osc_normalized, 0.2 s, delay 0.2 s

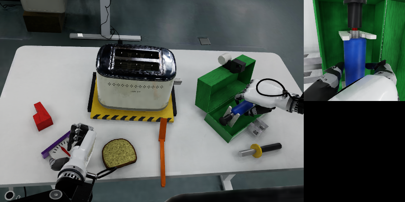R 473 -245 51, 18 16 -97, 82 51 24, 34, tips 23 127 185, 26 179 204, 3 129 154, -17 138 147, -37 148 142. L 351 323 70, 59 62 -51, 72 -69 -1, 82, tips -39 81 194, -42 193 201, -4 124 152, 14 136 145, 32 148 139. Camera -3 196 690, 62 -16 -77, -11 -99 12

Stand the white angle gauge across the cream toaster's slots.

[0.000, 0.003, -0.023, 0.000, 0.000, 0.000, 1.00, 0.000, 0.000, 0.000, 0.000, 0.000, 0.000, 0.000, 0.000, 0.000, 0.000, 0.000, 0.000, 0.000, 0.000, 0.000, 0.000, 0.000, 0.000, 0.000, 0.000, 0.000, -0.78, 0.000, 0.000, 0.000, 0.000, 0.000, 0.000, 0.000, 0.000, 0.000, 0.000, 0.000, 0.000, 0.000, 0.000, 0.000]
